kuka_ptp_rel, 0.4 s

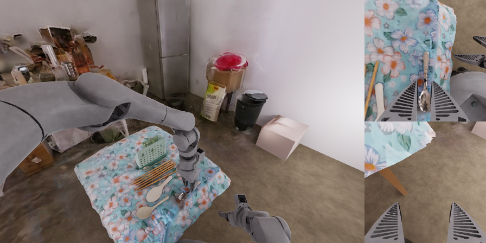R joints -67 0 1 -101 1 -54 -1, 438 -235 -124, 51 -1 -86, -2 -100 0, 119. L joints -42 6 127 -71 -131 49 20, 479 -7 51, 6 -5 -100, -69 -72 0, 32. Base. Camera 40 27 721, 84 0 -54, 0 -100 0

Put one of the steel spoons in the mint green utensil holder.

L: PTP_REL {A1 0.57, A2 -0.35, A3 -0.23, A4 0.89, A5 1.46, A6 -1.42, A7 -0.92}
L: GRIP(26.0)
